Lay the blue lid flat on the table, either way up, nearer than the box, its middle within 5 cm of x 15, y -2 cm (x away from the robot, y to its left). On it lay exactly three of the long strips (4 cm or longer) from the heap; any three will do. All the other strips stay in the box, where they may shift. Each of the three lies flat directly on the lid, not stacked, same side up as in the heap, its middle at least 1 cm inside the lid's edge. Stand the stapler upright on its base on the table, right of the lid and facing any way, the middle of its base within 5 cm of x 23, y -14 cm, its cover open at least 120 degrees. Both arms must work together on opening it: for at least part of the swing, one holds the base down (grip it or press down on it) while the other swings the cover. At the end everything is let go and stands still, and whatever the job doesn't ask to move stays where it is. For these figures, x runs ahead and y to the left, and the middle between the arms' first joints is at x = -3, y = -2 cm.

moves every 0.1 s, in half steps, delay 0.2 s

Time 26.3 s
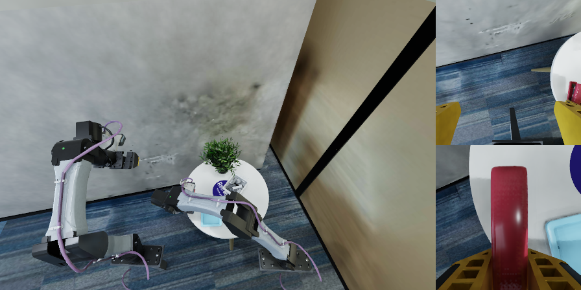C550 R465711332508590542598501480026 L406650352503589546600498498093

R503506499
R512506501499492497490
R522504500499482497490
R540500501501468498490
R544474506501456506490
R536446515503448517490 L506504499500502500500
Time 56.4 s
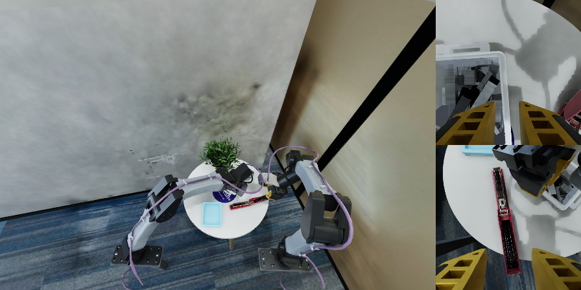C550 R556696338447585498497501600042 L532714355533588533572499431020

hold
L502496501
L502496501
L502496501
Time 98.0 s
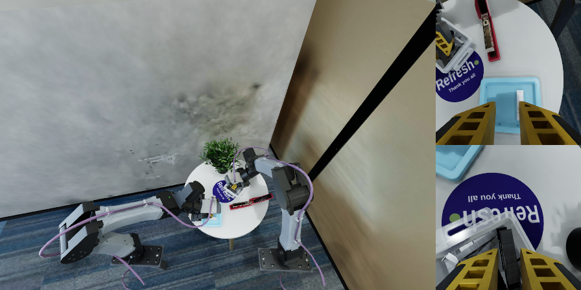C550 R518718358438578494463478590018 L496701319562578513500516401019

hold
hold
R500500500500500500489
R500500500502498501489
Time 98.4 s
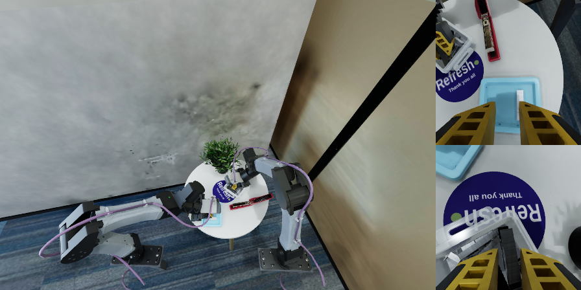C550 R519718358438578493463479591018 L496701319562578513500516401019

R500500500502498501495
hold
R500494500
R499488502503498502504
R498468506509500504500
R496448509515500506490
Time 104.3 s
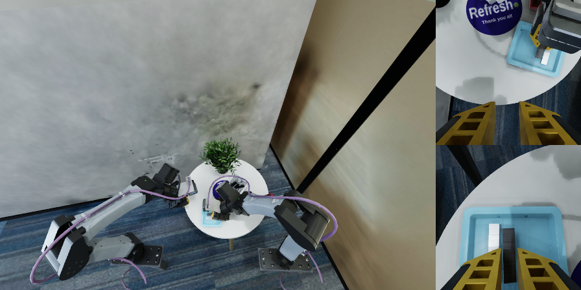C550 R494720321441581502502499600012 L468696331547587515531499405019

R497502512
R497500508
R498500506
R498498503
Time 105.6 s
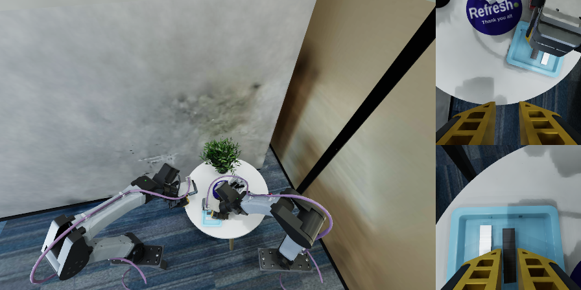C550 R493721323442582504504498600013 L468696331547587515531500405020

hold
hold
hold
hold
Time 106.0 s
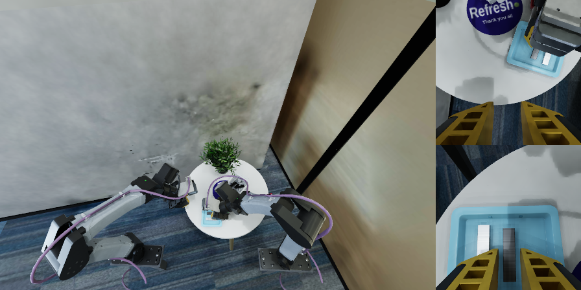C550 R493721323442582504504498600018 L467696331547587515531499405023

R500486500502500504500
R497476501506500506500
R494446506513500513500
R490418508518500520500
R491428506517500518500
R492428504517500518500
R495428504517500518500
R495426504517500518500
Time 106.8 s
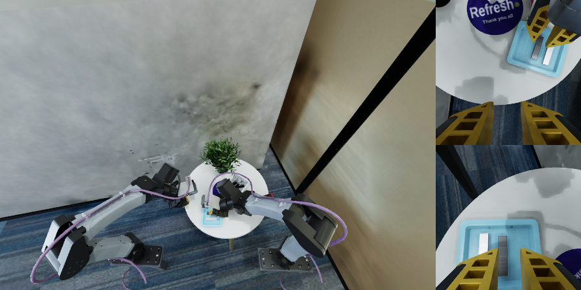C550 R492711324436576510505491599018 L467697332547587515531499405023

R524430507513500513500
R551444510507500507500
R549466506
R562480505498498499500 L507502500
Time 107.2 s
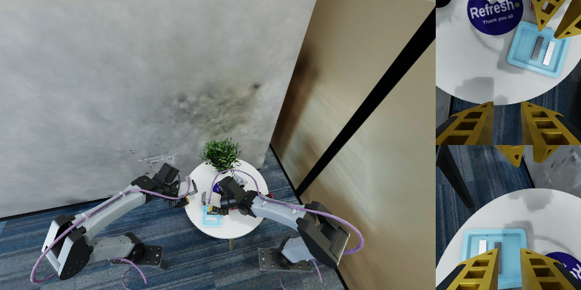C550 R492701325431570516506484599018 L467696332547587515531500405023

R570492497494494494500 L513502502
R588492499491494492500 L518502502
R565490496494492494500 L516498501
R562486491495488497500 L531494504
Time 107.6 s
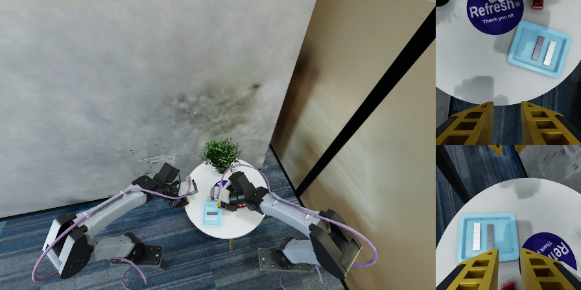C550 R503698328433572518510485598018 L468697332547587514531499405023

R563482492495488497500 L546494507502500501500
R579476498495490497500 L557496512
R558476496498490499500 L544496513
R557480490497486498500 L549496516503496502500
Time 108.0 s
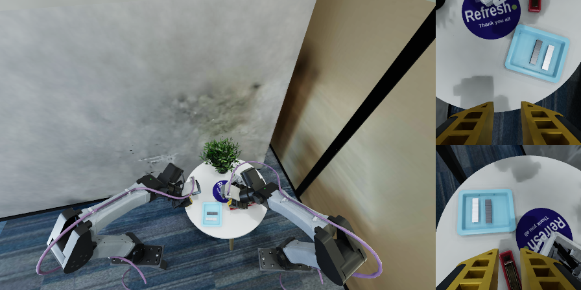C550 R515699330438577515511490599018 L472698332547588512529498404023

R563482489494486498500 L563496518502496504500
R580480496492490497500 L582498522504496505500
R559484492494490498500 L561498517503494502500
R556492485491486496500 L561500517503494502500
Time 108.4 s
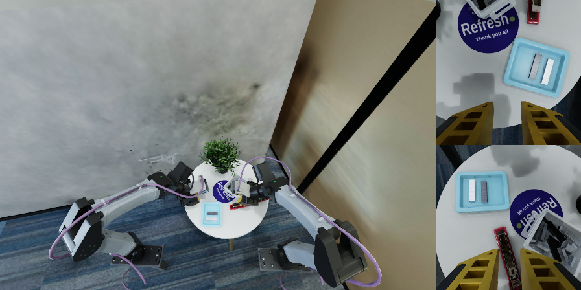C550 R526696332441579514511491599018 L481699334546588511527498404023

R562498484486486495500 L567500519502492504500
R579496491485490494500 L586500522504494505500
R557496488488492499500 L566500513502496504500
R545494480488488499500 L560502514502494504500
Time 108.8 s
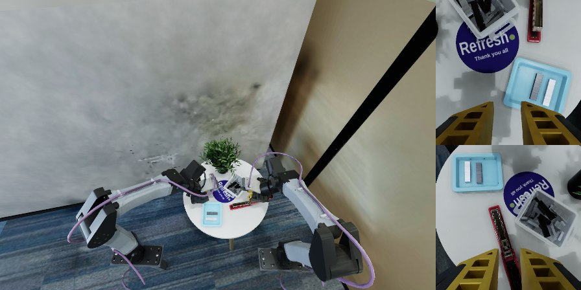C550 R538695335445582513511492599018 L491700337544589511527499404023

R542496480488488499500 L565502515501494506500
R554494488487492498500 L583506517502496508500
R551496489489494498500 L585512517502496508500
R538498483489492498500 L577518518500496510500
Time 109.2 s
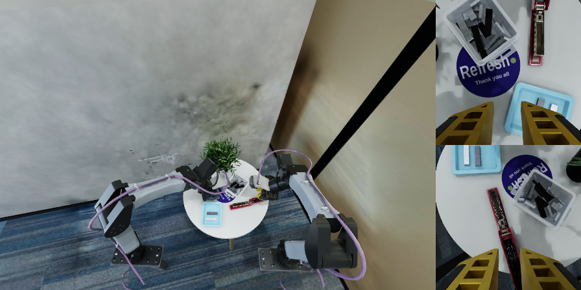C550 R547694336447584510510495599018 L503700341544589512526500403023

R526500479491492499500 L566522520498494511500
R516500480490492500500 L561528527499494509500
R510502482492494502500 L557532529502496508500
R504502483492496502500 L550532526503496507500
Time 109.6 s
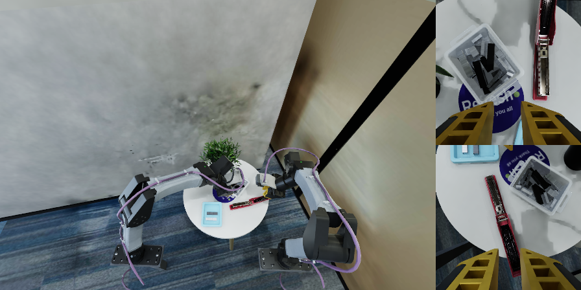C550 R554693337449586508509496599018 L518701346545588513525502403023

R501502484492496502500 L542532524503498507500
R501500484491498503500 L534530521503498507500
R500500486492498504500 L530524516503498507500
R501500488493498503500 L514528512499498509500
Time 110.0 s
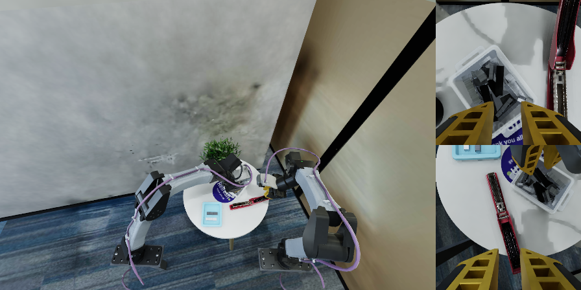C550 R554693336450586507508496600018 L527705353546588515526503403023

R498500492 L500532507498498511500
R496498495 L493536503497498512500
L490534500495500514500
L489532502497500512500
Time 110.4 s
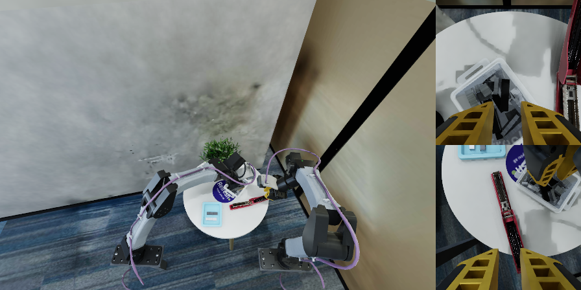C550 R555693335449586504507500600018 L531708356546587516526504404023

L488530504497500512500
L484530506497498512500
L484532506497498512500
L483528503497498512500
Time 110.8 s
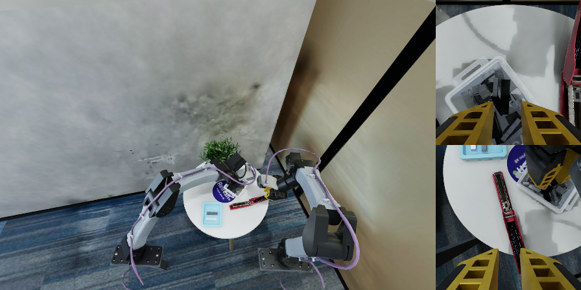C550 R555693334449586503507500600018 L531710356545588515526503403023

L486522500498500511500
L487518498498500511500
L489516498499500509500
L488516497497500508500
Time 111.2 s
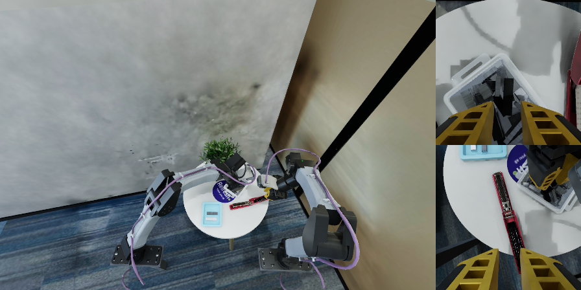C550 R554693334449586503507500600018 L530712357543589514526503403023

L487516498496500509500
L489514498497498508500
L491512499498498506500
L494506498
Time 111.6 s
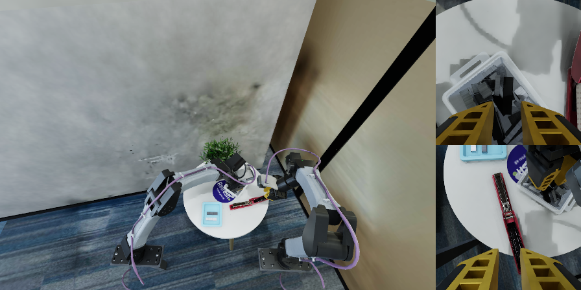C550 R554693334449586503507500600018 L530713357542590513526502403023

L496504499
hold
hold
hold
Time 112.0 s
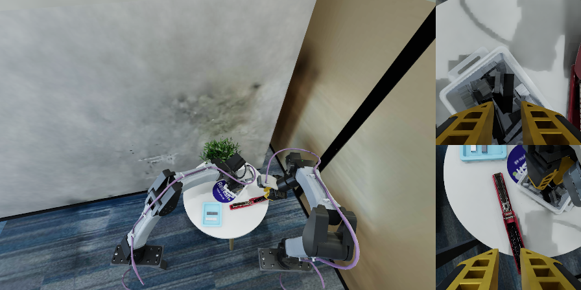C550 R554693334448586503507500600018 L529714357540591513526503403023

L499504502502500501494
L499506502502502501494
L497512501501502503500
L498518499
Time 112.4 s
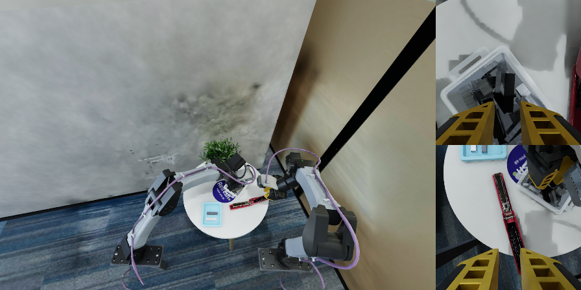C550 R554693334448586503507500600018 L529714357540591514526503404020

L498522499499502504500
L498522499
L498522496498502503500
L499514497
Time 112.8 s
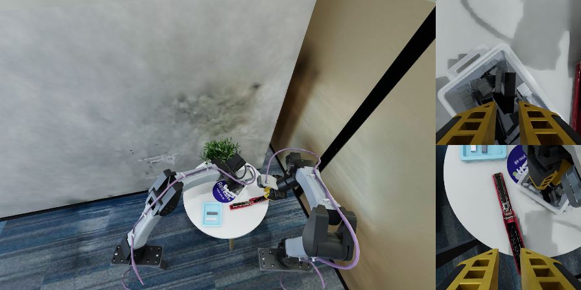C550 R554693334448586503507500600018 L529716357539591514526503404018

L501508498
L501506498
L501504498
L501504498
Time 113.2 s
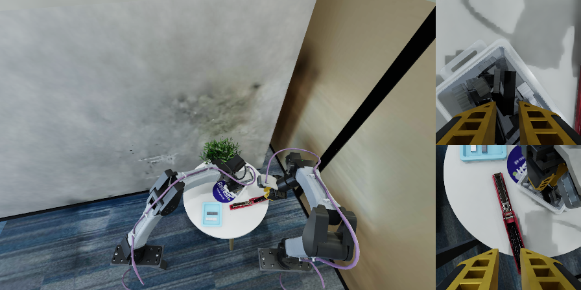C550 R554693334448586503507500600018 L528717357538592513526503404018

hold
hold
hold
hold
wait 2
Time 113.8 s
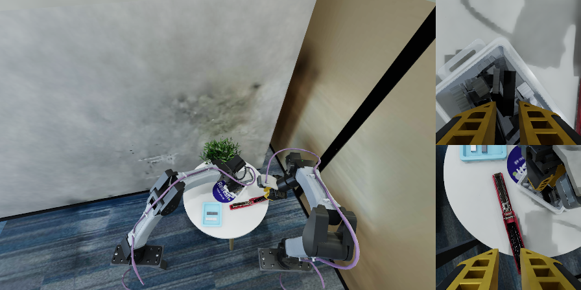C550 R554693334448586503507500600018 L528718357537592513526503403018

L504502498
L504504498
L504508498
L502508497497500501500
L502508497
L501508498
L502506497
L501504498
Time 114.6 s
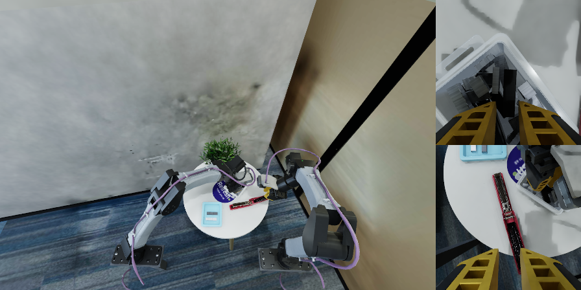C550 R554693334448586503507500600018 L528719357537592512525503403018

L501504498
L501504498
L501504498
L501504498
L502504497
L502504497
L501504498
L501504498
L501504498
L501504498
L501504498
L501504498
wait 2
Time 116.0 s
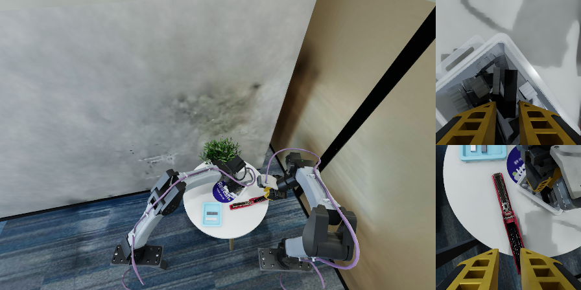C550 R554693335449586504507500600018 L528719357537592512525503403018

hold
hold
L499502497499500502489
L498502499499500502489
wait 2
